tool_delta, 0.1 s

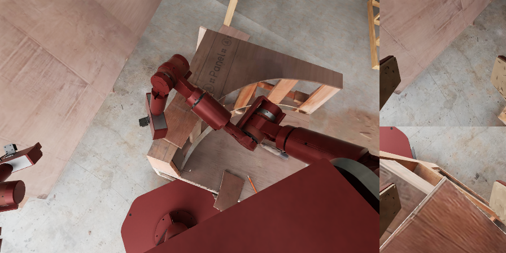R -82 663 266, -16 99 -4, -27 0 96, 74. L -558 723 182, -28 74 61, 91 -1 42, 74. Base. Head -25 68. Camera 693, 8 92 39, 100 -9 0

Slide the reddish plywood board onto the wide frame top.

R499501510499500500500 L500500500 B500500500 E501499
